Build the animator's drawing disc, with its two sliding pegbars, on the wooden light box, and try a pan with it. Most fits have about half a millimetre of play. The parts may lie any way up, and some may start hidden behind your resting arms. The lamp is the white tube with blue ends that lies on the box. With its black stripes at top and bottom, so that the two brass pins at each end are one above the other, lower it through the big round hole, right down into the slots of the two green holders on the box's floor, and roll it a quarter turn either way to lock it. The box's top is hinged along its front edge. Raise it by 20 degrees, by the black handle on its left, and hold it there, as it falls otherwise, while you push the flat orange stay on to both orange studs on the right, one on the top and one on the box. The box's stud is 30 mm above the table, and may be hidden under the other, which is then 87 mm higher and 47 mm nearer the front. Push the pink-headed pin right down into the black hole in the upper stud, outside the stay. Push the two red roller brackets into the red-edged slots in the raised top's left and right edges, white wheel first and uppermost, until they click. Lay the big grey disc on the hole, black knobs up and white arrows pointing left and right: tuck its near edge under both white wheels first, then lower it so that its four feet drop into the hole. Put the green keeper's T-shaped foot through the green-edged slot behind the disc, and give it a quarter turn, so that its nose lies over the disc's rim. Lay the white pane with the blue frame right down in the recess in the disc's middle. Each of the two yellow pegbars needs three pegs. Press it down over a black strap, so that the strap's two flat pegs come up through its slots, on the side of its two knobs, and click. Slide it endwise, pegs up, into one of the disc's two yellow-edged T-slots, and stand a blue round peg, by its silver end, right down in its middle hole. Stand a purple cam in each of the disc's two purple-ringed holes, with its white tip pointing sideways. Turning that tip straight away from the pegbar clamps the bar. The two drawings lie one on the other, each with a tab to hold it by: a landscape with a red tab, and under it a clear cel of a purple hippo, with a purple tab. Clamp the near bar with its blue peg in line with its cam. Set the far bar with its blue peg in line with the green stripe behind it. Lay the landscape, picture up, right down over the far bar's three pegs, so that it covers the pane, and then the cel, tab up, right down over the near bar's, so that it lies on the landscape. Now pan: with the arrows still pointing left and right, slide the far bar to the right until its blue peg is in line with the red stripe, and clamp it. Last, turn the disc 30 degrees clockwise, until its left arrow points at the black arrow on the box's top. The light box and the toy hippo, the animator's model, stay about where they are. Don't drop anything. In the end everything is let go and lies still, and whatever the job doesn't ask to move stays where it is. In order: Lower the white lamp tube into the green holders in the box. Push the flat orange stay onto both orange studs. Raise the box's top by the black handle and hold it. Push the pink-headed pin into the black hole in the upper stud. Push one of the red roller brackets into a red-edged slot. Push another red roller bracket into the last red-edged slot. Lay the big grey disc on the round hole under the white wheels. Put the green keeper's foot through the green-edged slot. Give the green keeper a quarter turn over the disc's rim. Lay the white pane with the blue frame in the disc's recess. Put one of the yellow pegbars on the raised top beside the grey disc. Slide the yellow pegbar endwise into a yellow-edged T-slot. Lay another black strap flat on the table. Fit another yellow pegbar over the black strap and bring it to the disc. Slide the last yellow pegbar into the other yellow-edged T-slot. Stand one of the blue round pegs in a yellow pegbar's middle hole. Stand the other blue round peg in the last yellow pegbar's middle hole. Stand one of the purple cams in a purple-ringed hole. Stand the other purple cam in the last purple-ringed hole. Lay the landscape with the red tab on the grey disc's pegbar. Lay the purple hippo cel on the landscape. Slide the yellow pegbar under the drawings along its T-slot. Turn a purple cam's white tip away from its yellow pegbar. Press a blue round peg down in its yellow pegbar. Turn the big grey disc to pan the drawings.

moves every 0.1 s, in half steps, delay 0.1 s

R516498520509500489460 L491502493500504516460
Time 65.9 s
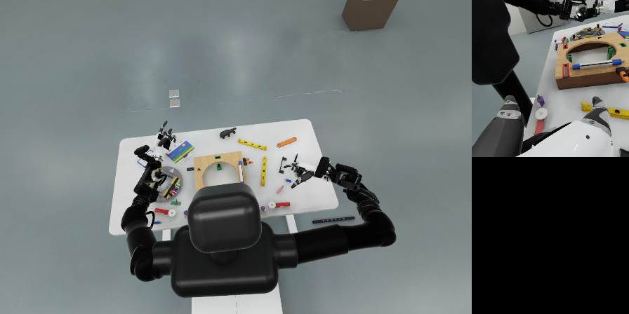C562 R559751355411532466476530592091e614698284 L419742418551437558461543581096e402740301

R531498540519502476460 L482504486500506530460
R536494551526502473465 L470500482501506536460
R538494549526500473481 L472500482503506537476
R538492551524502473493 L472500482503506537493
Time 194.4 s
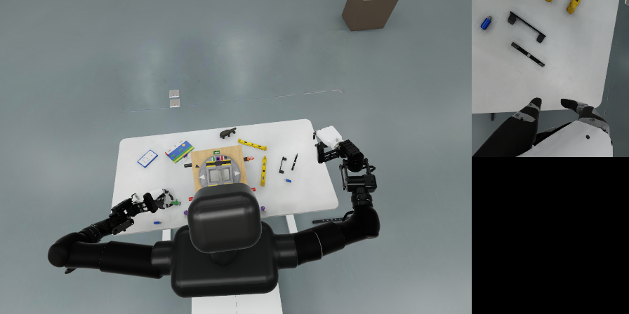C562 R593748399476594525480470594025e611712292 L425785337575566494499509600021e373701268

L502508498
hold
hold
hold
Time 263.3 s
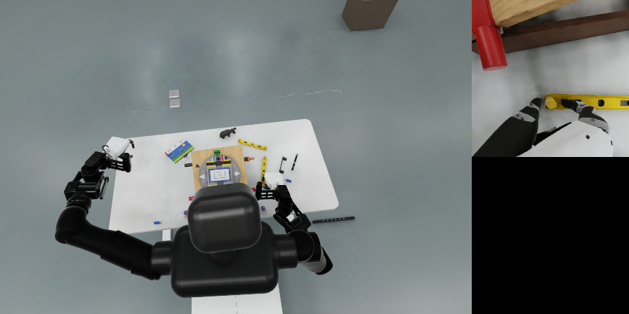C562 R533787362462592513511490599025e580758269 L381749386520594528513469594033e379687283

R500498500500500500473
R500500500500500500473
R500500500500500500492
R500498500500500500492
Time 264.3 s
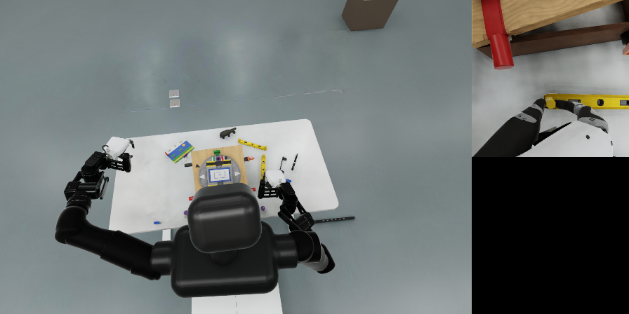C562 R533781362456589510507492599011e582757270 L381749386520594528513469594033e379687283

R500494502
R500500500e492504499
hold
hold
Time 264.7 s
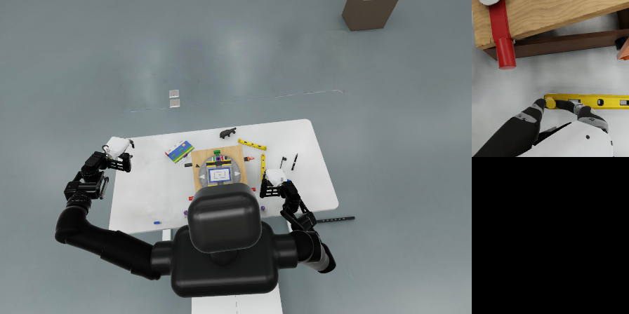C562 R533779362455588510505491599011e583757270 L381749386520594528513469594033e379687283

hold
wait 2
R519486507498504498492
R538474515499510496492
R551476525502512496492
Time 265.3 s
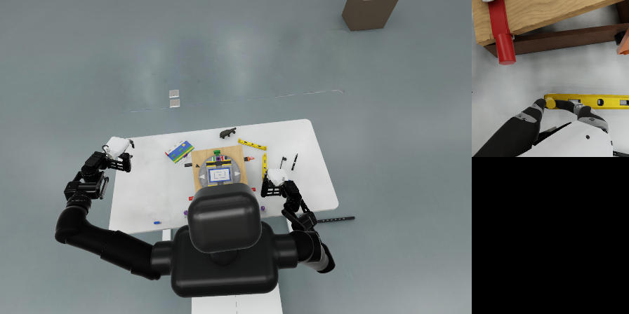C562 R536778363456589510508492599011e583757271 L381749386520594528513469594033e379687283

R557488528502514496492
R565498527501516494492
R542498518501510496492
R542498518501510496492
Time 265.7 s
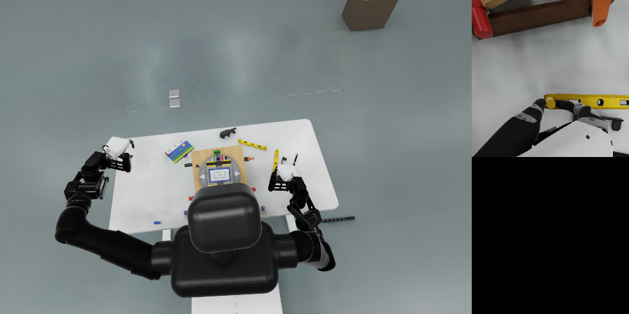C562 R547776368459590516517491598011e584756272 L381749386520594528513469594033e379687283

R557496524501514496492
R569496527499516496492
R542498518498510498492
R538498517501508496492
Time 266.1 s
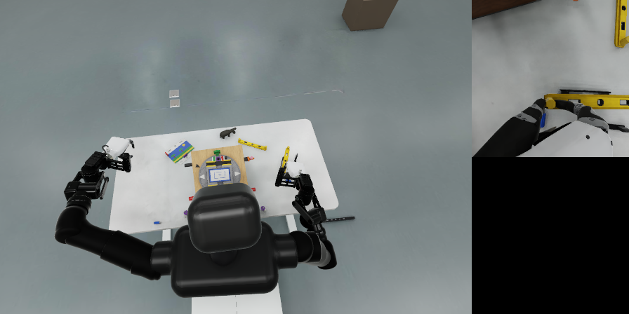C562 R558775372463591519526491596011e586756274 L381749386520594528513469594033e379687283

R544496520501510496492
R546494520501510496492
R536496517501508496492
R529498512500506498492
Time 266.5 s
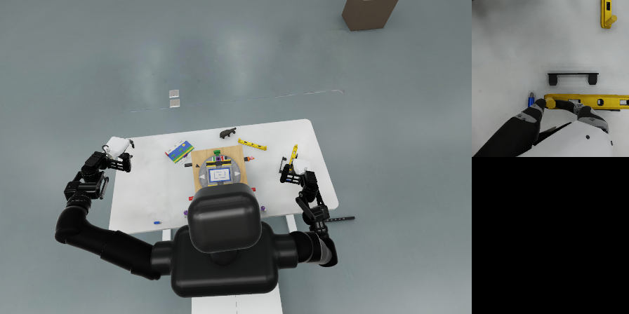C562 R567775376466592521533491594011e587755276 L381749386520594528513469594033e379687283

R519496509
R509504505
R504510502502502498492e490506497
R506514501e489508494
